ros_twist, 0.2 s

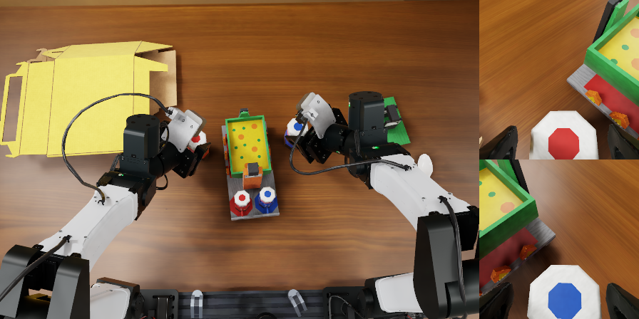R 366 -111 94, 49 59 -64, 78 -63 1, 64. L 345 116 97, 61 -48 -64, -63 -78 -1, 64. Camera 28 21 917, 31 0 -95, -1 -100 0

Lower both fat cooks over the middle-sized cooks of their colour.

right_twist: {linear: {x: 0.001, y: 0.004, z: 0.001}, angular: {x: 0.00, y: 0.00, z: 0.00}}
right_gripper: {position: 0.064}
left_twist: {linear: {x: 0.002, y: -0.001, z: 0.001}, angular: {x: 0.00, y: 0.00, z: 0.00}}
left_gripper: {position: 0.064}
